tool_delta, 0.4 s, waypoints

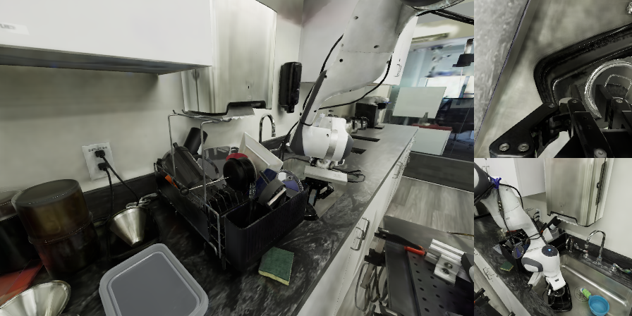R 303 430 644, -9 100 1, -93 -9 37, 22. Camera 402, 0 34 94, 100 1 0

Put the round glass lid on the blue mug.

R484517503497498501499
